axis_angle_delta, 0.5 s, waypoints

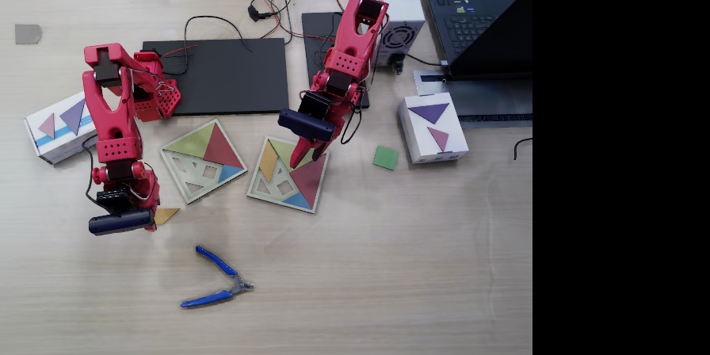R 228 -165 34, 5 -1 -100, -100 7 -5, 43. L 144 118 50, 36 -16 -92, -41 86 -31, 47. Camera 388 24 622, -34 2 -94, 4 100 1

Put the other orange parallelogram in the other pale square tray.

right position: -0.3 -0.8 -1.8; rotation: -0.12 0.77 0.63 3.5; gripper: 4.2
left position: 0.0 0.3 -0.2; rotation: -0.32 -0.09 0.94 2.2; gripper: 4.8
